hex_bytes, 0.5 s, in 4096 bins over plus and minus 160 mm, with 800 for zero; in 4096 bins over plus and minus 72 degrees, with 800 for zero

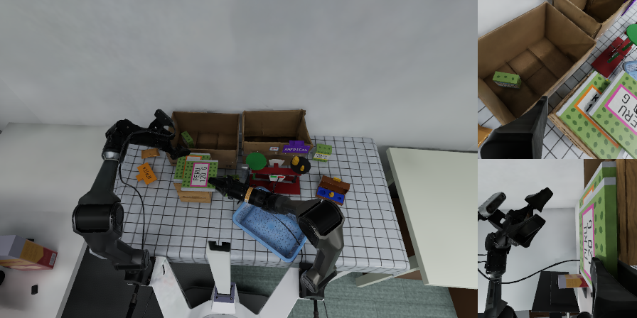R -80 832 438, -92 6 39, 5 100 -3, 11. L -201 758 550, 58 74 35, 63 -14 -76, 100. Camera 1026, 1 84 54, 100 -2 0

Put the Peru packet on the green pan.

8077647CF80B8077F5FFF80080080080080080000E
